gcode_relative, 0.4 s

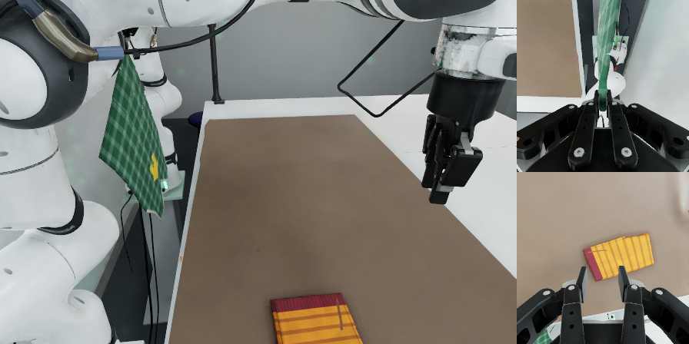R 581 -418 340, 0 0 -100, -27 -96 0, 40. L 32 72 474, -4 50 -87, -100 -8 0, 12. Camera 297 -800 595, 7 87 -49, 100 -8 0

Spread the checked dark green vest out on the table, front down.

T1 G91 G1 X0.0 Y0.0 Z0.0 A0.0 B0.0 C0.0 S40.3
T2 G91 G1 X1.2 Y0.4 Z-2.1 A0.0 B0.0 C0.0 S0.0
